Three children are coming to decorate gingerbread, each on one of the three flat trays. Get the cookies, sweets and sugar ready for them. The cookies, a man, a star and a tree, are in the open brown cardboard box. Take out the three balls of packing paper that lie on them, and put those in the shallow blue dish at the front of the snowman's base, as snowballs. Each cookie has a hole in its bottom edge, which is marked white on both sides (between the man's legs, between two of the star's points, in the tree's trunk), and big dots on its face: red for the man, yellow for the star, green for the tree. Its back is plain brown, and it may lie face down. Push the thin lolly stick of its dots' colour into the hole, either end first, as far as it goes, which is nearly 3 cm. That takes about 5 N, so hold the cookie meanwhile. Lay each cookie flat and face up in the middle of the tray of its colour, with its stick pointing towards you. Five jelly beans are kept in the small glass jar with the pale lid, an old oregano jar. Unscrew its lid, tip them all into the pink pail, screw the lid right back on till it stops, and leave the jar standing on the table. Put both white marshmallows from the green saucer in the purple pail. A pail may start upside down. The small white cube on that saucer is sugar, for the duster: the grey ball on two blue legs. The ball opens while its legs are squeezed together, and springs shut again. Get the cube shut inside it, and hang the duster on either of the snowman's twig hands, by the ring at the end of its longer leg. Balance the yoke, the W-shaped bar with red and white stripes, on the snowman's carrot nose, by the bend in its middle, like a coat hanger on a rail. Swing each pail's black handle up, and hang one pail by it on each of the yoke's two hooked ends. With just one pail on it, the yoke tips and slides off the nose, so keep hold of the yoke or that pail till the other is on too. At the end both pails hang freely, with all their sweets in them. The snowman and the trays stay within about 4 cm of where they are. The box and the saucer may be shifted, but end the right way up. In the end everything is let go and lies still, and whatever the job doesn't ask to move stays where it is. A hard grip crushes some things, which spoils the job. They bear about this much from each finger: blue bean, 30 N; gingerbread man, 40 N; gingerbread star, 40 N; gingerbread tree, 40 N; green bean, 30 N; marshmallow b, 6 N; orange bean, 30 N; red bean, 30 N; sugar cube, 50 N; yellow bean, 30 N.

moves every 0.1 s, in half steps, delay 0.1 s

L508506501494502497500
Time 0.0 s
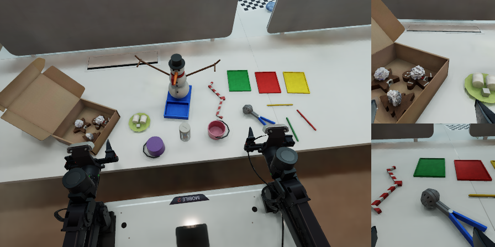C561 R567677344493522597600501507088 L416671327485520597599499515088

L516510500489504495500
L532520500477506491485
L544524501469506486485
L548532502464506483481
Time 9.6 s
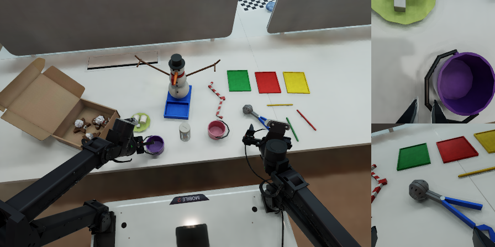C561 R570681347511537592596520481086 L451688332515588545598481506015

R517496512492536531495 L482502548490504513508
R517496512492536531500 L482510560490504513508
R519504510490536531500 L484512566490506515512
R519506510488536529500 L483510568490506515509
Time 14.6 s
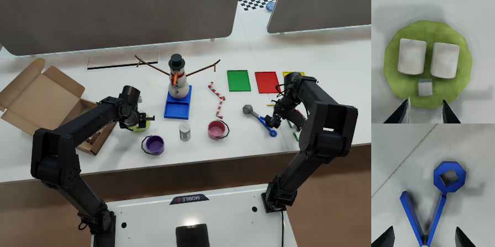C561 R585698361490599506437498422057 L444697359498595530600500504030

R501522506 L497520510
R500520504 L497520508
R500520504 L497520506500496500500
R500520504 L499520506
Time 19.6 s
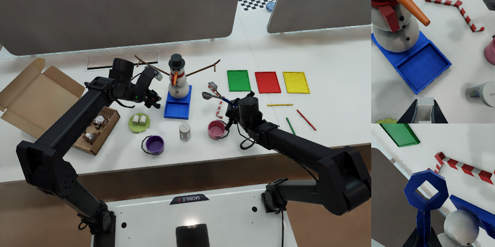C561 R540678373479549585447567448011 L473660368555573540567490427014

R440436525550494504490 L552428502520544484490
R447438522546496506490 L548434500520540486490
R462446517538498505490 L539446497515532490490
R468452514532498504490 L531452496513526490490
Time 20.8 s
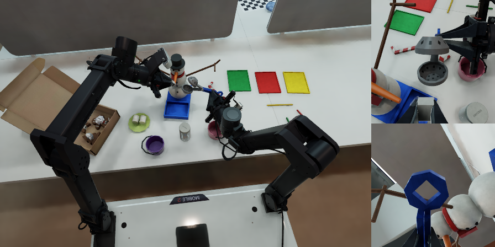C561 R521667379473508596448583479011 L486644371576560524532498405014

R487470506514498504490 L515470494507512493490
R493470505512498503490 L513472494507508493490
R496474503510498503490 L509476493505506495490
R496476503508498503490 L509476493505506495490
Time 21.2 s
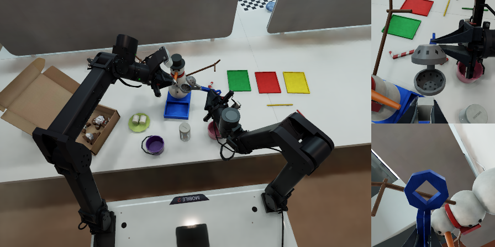C561 R520666380473504596448583481011 L487643371577559523530499405014

R496478503506498503490 L509476493505506495490
R496478501506498503490 L509478493505506495490
R498482502 L507484495505504495490
R498488502 L502488496
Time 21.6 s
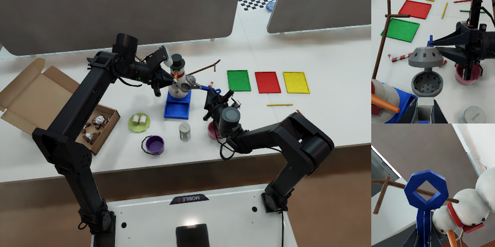C561 R520665380473503596447583483011 L488642370578558522528499404014

R500492502 L502490498
R500494500 L500492500
hold
hold
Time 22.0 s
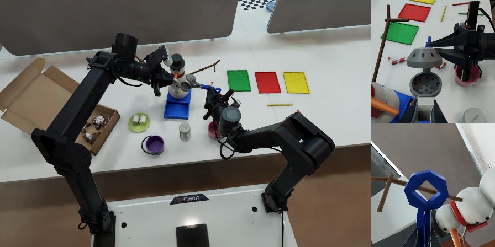C561 R520664380472501596447583484011 L488641370579557522527500404014

hold
hold
hold
hold
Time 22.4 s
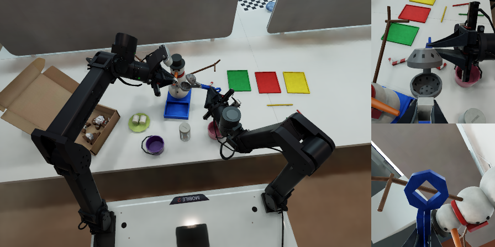C561 R520663380472501596447583484011 L488640370579557523527500404014

L513508506
L525516511
L536524515
L536534519
L532534518
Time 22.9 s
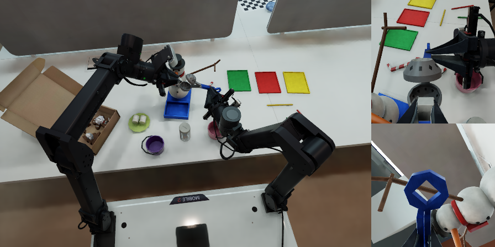C561 R520663380472501596447583484011 L493642371580555522526501403014

L530532516
L523526513
L515522512
L507516511
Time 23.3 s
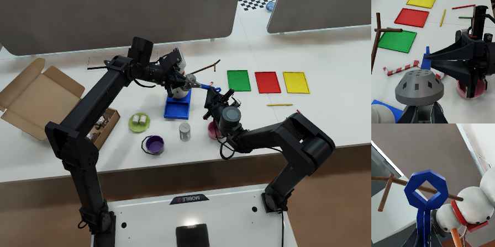C561 R520663380472501596447583484011 L499646373580555522526501403014

L501512508
L501510504498496502514
L500510504498496502512
L500510504498498504509
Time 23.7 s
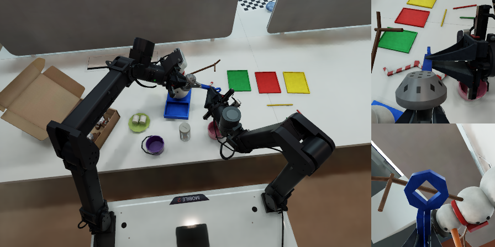C561 R520663380472501596447583484011 L499647373580555522526500404020

L500506504
L500506502
L500508500
L492500499
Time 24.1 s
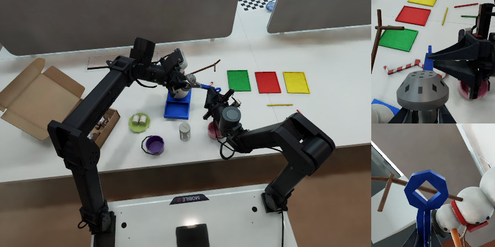C561 R520664380472501596447583483011 L499647374579556522527500404025

L486494496
L469480492
L457466489
L454456482
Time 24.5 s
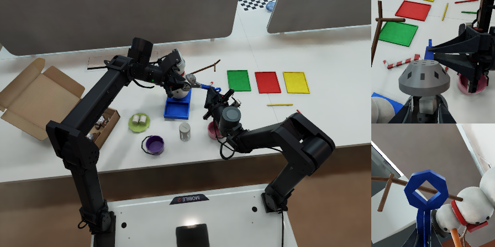C561 R520664380472501596447583483011 L495647373578558522528499404025

L456456480
L468470484
L482478486
L491486491
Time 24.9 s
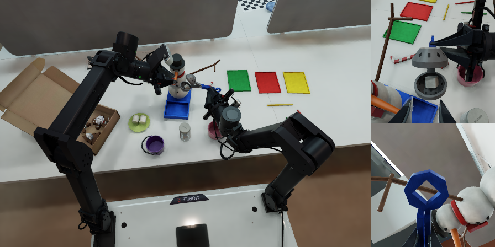C561 R520664380472501596447583483011 L487641371578558523528499404025

L497488494
L501488494
L501488494
L501490494
L501490494
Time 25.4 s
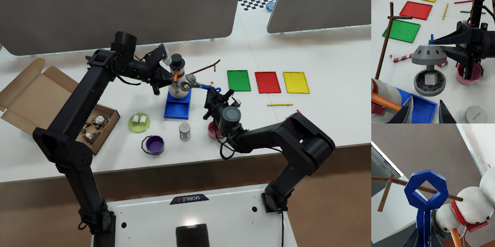C561 R520664380472501596447583483011 L487640371579558522528499404025

L500492496
L500496498
hold
hold
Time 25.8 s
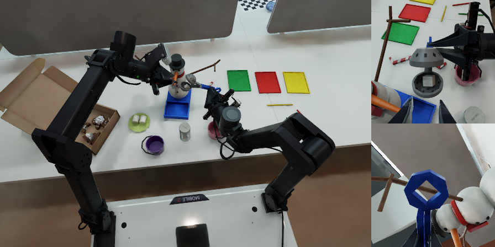C561 R520664380472501596447583483011 L487640370579557522527499404025

hold
R500500500500500500517 L492508501502500502500
R500500500500500500517 L486516500501502506500
R500500500499504496511 L474536501499506512500
R500498500499506492500 L462556499498510518500
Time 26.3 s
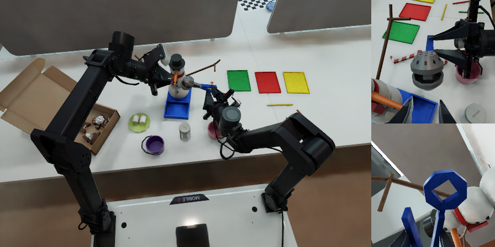C561 R520663380472502596447583483029 L485640370578558522526501403025

R500496500497514479500 L458568501497510522506
R504496500494520471500 L456570501497510524506
R506496501492524467500 L452572500497512524505
R508500501492524465500 L454572498497512524500
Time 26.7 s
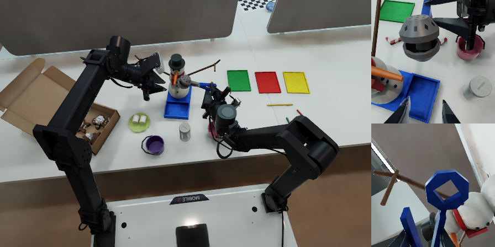C561 R519661380482507598458590486030 L476652370572568515518503402031

R506500499492524465500 L452570498497512524500
R506498499492526465500 L452570498497512524500
R508498499492524465500 L452574496495512526505
R510500499492524465500 L452574496495512526505
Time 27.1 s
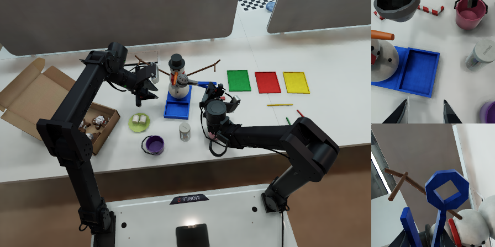C561 R519659380498512599475596488030 L468662370563577510510504401034

R508506499491518473500 L452572496495512524505
R506506499494514481500 L450572496495512524500
R506508499492502449500 L450570496495512526500
R504506499491494412500 L450570494495512526500
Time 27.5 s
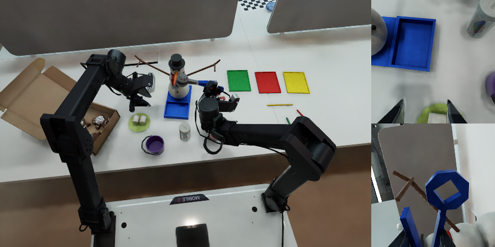C561 R520659380507514599493599486030 L459674370553585505502504400039

R502506500489490392500 L451570492495512524508
R502502500490488388500 L448570494495512524508
R504504499490488388500 L452566496495510524500
R504506499491490396500 L458558497495510522500
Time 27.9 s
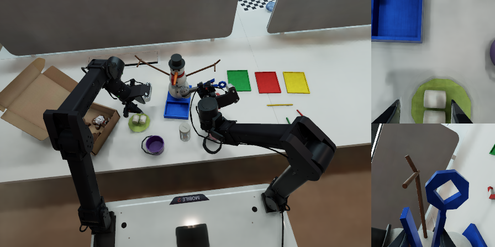C561 R520659380508515599557580484030 L450684369542591500495502400046

R502504498493494425500 L470544496496508516500
R502502498494492421500 L476534495497506512500
R502502498492490404500 L480530496497504510500
R502504500489488392500 L486524496497502508500
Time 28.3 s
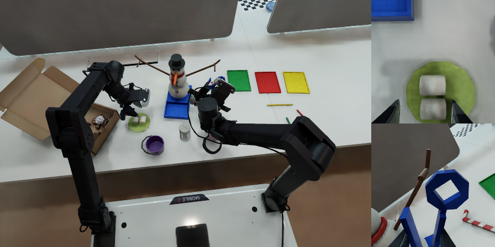C561 R520659380508515599592538487030 L447689369536593498490502400046

R502502500490488388500 L491518495497500506500
R503506508493492427500 L495514495
R504508517496498465500 L495510495
R502510518499500490500 L495508495
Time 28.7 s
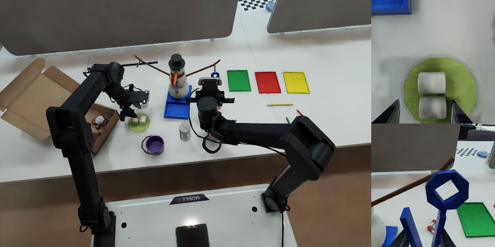C561 R520659381508515599599493493030 L446691369535594498490502401046

R501504512 L495508495
R501504510 L497508496
R500504514 L499506496
R502506516 L498504498
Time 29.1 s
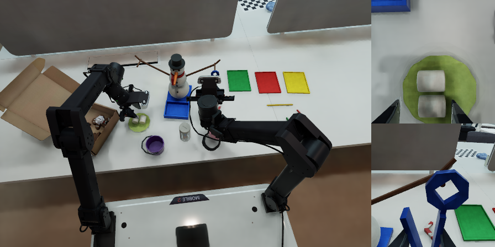C561 R520660384509515599599490493030 L445691369534594498490501401046

R500504516
R501502510
R500502504
hold
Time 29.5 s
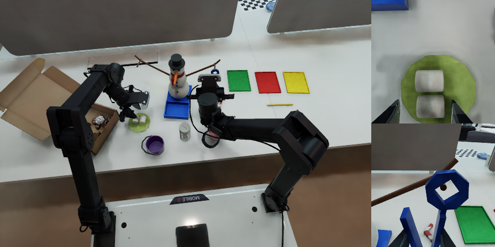C561 R520661386509515599599490493030 L445692368533594497490500400046

hold
hold
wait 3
R503502508 L502510498
R506504515 L504522497
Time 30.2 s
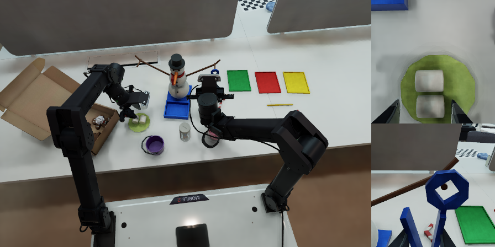C561 R520661386509515599599490493030 L445692368533594497490500400046

R507508525 L510540497500498500500
R506510531 L516548500
R503506523 L514534502
R499506524 L512526503
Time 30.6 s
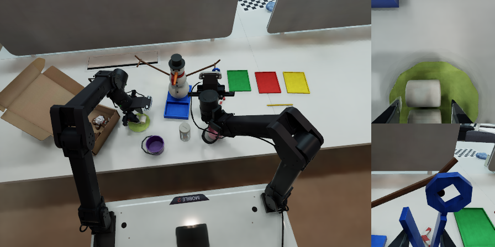C561 R522662391510515598599490492030 L447699367533594496490499400046

R499508528 L509522505
R499508524 L508520503
R502506520 L506512501
R504506519 L504506500
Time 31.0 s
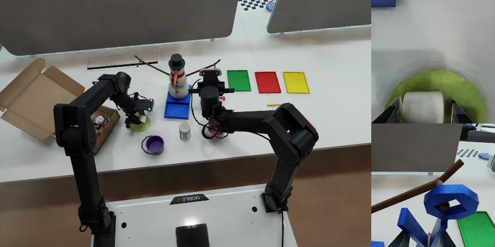C561 R522664396509515599599490493030 L448703367533594497491500400046

R502506516 L504504500
R502506514 L502504500
R502506512 L502504500
R501510510 L502504500
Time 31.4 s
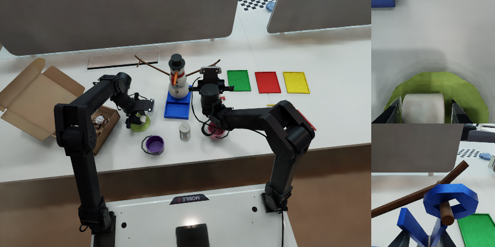C561 R522665399509515599599490493030 L448703367533594497491500400046

R501512508
R501512504
R502508502498500500518 L500502500500498500484
R502508500498500498518 L500500500500498500484
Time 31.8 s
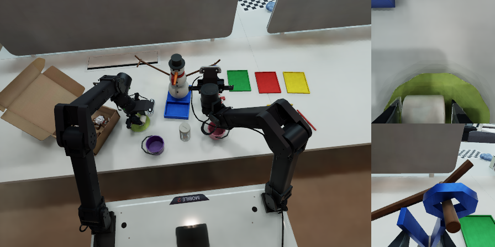C561 R521666400507515599599491495039 L449704367533594497491500400039

R508506499498504498509 L500500500500500500491
R508502499
R506504499
R504504499
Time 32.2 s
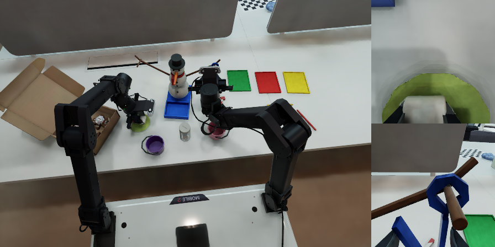C561 R521666400508515599599490494048 L449704367533594497492500400031

R504502499
hold
hold
hold
